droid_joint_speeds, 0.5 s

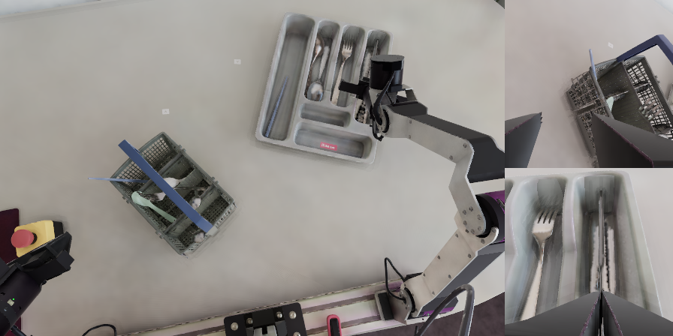R joints -2 116 63 6 15 19, 488 -361 58, 64 -30 -71, -44 -90 -2, 2. L joints 25 49 48 -56 26 0, 229 308 219, 64 -18 -75, 15 -92 35, 39. Camera 147 -1 762, 26 -5 -96, -19 -98 0

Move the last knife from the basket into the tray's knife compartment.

[0.00, 0.02, 0.00, 0.02, 0.01, -0.01, 1.00, 0.00, 0.00, 0.00, 0.00, 0.00, 0.00, 0.54]
